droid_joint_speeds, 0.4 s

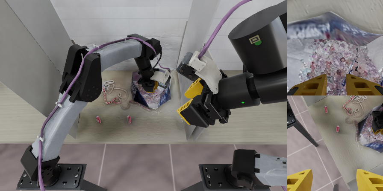R joints 62 53 71 -66 0 0, 110 -105 283, 31 60 -74, 88 -47 0, 48. L joints -39 144 131 -71 20 79, 362 -53 40, -14 -33 -93, -88 48 -3, 18. Camera -81 -9 549, 62 1 -78, 0 -100 -1

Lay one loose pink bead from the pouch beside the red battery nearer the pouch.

[0.00, 0.00, 0.00, 0.00, 0.00, 0.00, 0.47, -0.01, 0.07, 0.05, -0.04, 0.00, 0.02, 0.81]
